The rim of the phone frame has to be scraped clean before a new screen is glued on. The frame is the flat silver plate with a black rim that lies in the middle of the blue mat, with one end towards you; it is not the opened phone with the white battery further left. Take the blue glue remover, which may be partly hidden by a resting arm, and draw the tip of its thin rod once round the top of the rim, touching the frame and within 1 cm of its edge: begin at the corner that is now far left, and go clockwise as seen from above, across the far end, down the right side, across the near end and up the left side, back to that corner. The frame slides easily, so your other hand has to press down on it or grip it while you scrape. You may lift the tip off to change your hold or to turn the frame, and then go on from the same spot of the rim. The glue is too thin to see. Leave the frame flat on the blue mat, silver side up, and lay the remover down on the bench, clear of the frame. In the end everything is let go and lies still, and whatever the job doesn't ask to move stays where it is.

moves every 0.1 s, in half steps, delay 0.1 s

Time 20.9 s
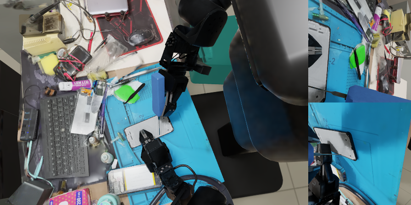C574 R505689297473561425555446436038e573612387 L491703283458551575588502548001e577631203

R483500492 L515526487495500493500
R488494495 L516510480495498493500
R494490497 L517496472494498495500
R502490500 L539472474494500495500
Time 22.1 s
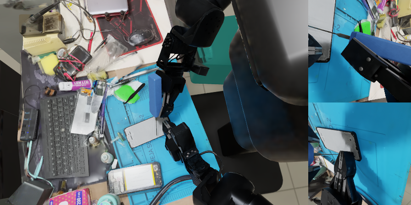C574 R503688296472561426555446436038e572613387 L510703291460557572587500549001e589627204

R500504500 L515530487
R500508502 L518528486
R502508502 L516528485494500495500
R500504500 L516526485495500493500
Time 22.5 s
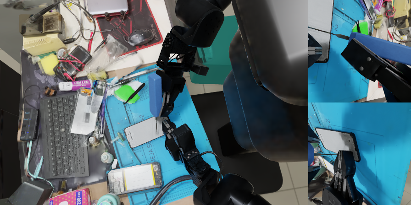C574 R503689296473561425555446436038e572613387 L509703291458554573587501549001e588628205

L516526485495500493500
L516526485493500493500
L516526485493500493500
L516526485494500495500
L516526485494500495500
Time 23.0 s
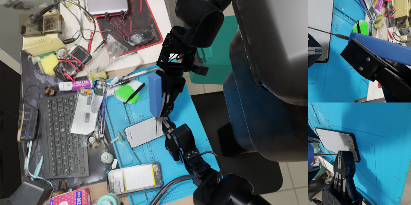C574 R503689296473561425555446436038e572613387 L509703291458554573587501549001e588628205

L516528485495500493500
L516526485493500493500
L516526485493500493500
R496502496 L516526485492500495500
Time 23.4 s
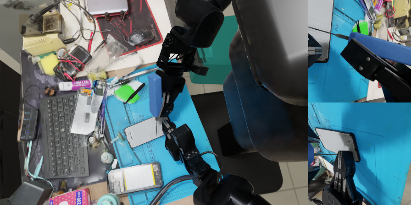C574 R503689296473561425555446436038e572614387 L509703291458554573587501549001e588628205

R493502491 L516526485494500495500
R485502490 L516526485495500493500
R477502490 L516526485495500493500
R471502491 L516526485495500493500
